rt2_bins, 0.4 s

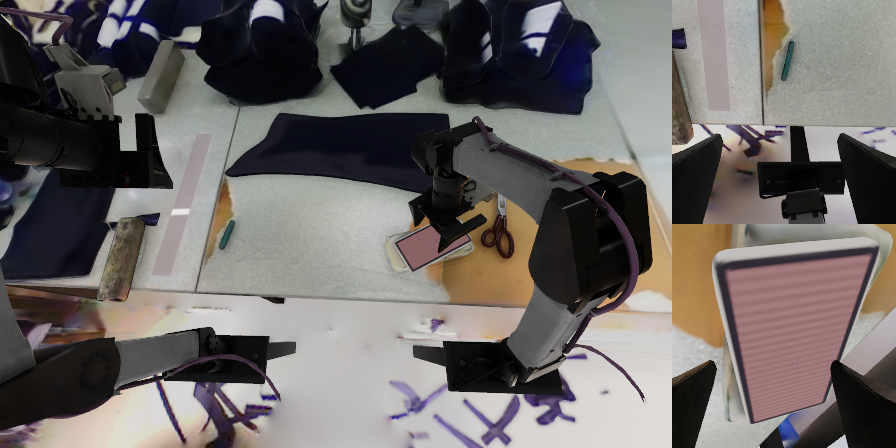R 277 -178 62, -23 -19 -96, -84 -46 29, 87. L 272 353 324, 48 1 -88, -2 -100 -2, 87. Camera 41 7 695, 38 6 -92, 2 -100 -6

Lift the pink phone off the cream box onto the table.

0 128 128 128 127 127 128 0 128 128 128 128 128 128 0
